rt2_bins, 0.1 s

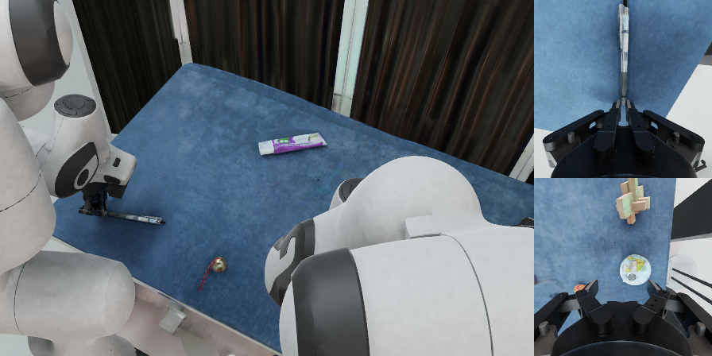R 308 -85 81, 0 -1 -100, -100 3 0, 85. L 286 475 23, -4 12 -99, -96 -29 0, 9. Camera -125 -158 986, 54 28 -79, 46 -89 0

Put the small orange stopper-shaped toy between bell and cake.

0 139 132 125 127 127 119 90 128 128 128 128 128 128 255
